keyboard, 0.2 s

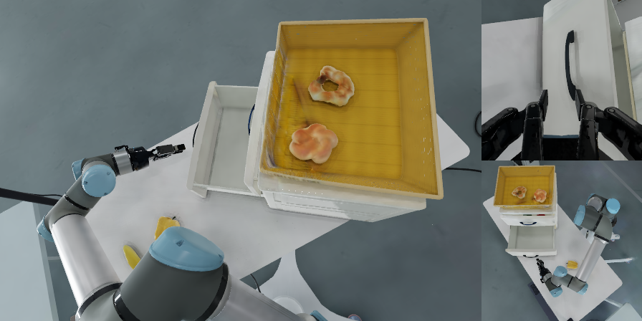R -354 781 323, 77 50 39, 59 -80 -13, 39. Camera 890, -16 93 32, 99 17 0

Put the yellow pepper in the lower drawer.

> a13 f3 s55 i4 j8 z18
